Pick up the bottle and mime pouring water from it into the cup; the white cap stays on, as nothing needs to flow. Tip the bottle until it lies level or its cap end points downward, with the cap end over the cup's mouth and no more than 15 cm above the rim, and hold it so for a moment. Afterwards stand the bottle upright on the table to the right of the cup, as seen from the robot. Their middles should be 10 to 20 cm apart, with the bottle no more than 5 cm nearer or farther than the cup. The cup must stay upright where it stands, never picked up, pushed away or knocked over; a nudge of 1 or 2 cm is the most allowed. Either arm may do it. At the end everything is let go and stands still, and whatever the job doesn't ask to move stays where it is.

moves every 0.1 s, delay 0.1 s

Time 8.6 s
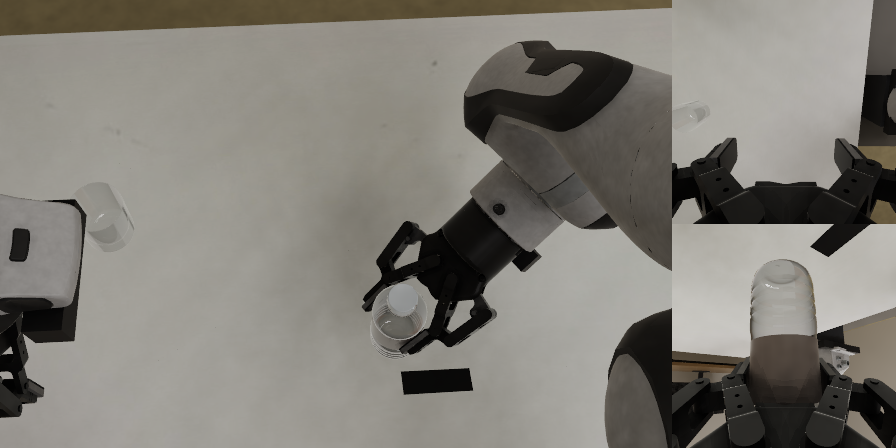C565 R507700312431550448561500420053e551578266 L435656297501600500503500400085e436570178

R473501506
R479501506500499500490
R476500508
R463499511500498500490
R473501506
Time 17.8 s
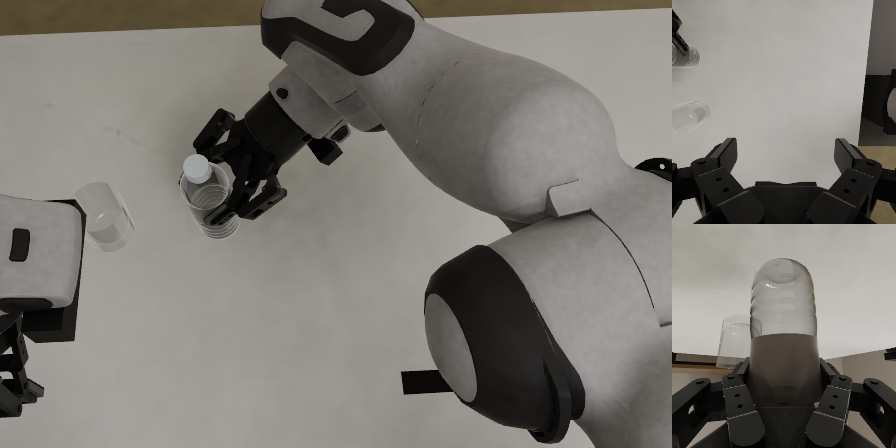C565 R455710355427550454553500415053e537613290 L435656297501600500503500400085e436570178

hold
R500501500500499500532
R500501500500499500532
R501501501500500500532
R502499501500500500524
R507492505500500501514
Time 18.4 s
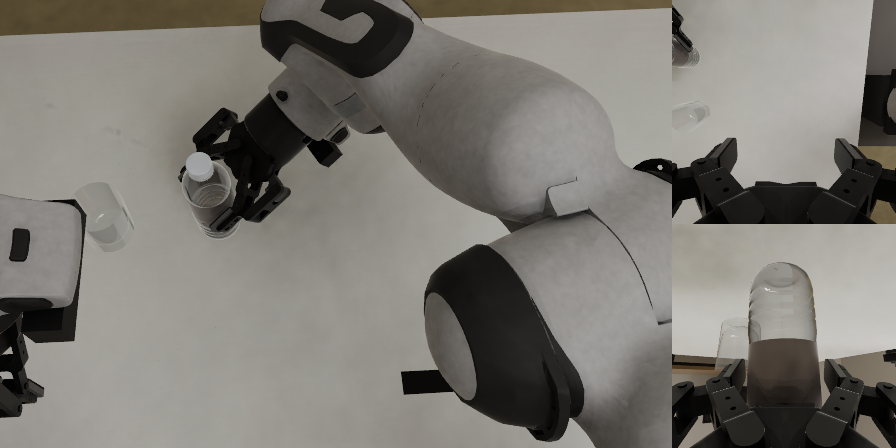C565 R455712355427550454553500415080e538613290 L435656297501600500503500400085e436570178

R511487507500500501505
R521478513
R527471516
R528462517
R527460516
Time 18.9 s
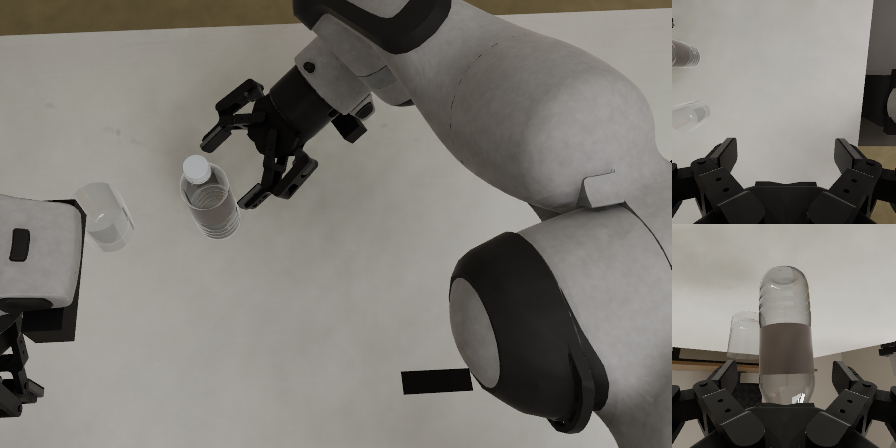C565 R464703361426550455553500415085e541611290 L435656297501600500503500400085e436570178

R520467511
R515474508
R506487503
R502494501
R499498499
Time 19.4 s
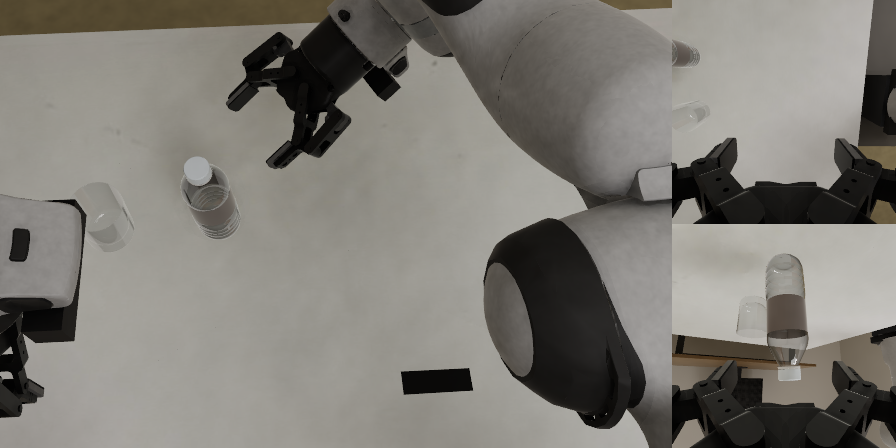C565 R471691366426550454553500415085e546608290 L435656297501600500503500400085e436570178

R500498499
R500497500
R501497500
R500498500
hold
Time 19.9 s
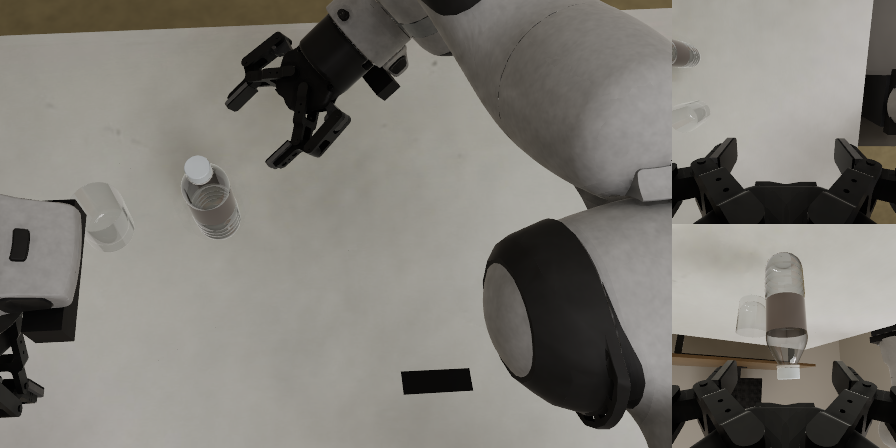C565 R472690366426550454553500415085e546608290 L435656297501600500503500400085e436570178

hold
hold
hold
hold
hold
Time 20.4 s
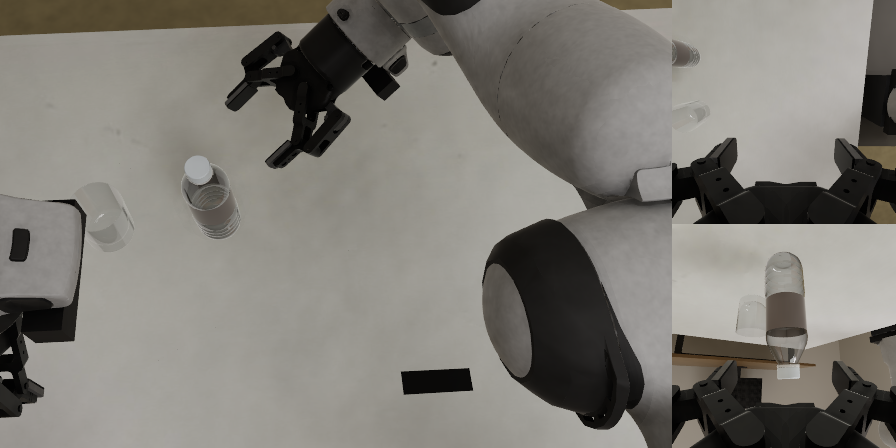C565 R471690366426550454553500415085e545608290 L435656297501600500503500400085e436570178

hold
hold
hold
hold
hold
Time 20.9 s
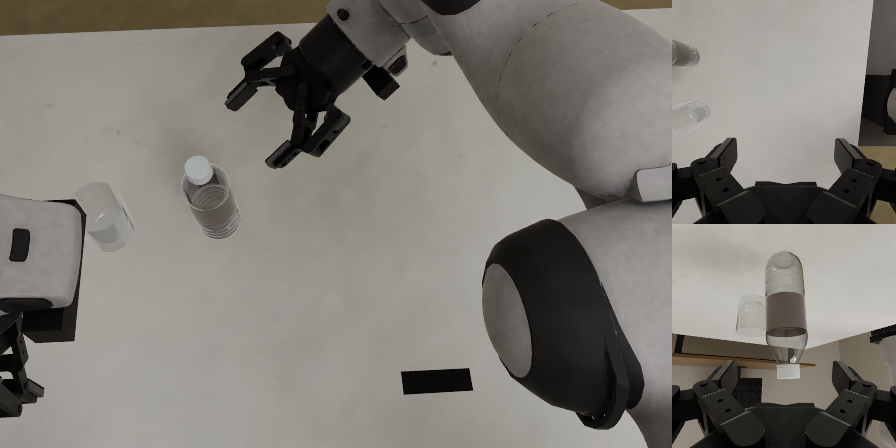C565 R471690365426550454553500415085e545608290 L435656297501600500503500400085e436570178

hold
hold
hold
hold
hold
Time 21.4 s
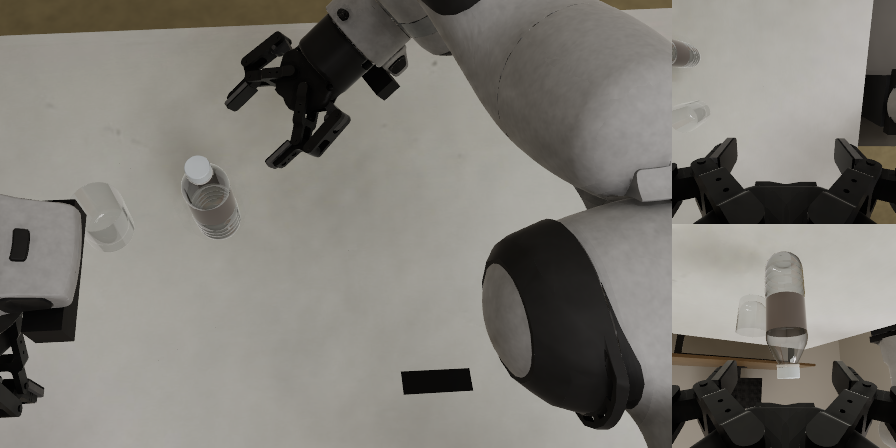C565 R471690365426550454553500415085e545608290 L435656297501600500503500400085e436570178

done
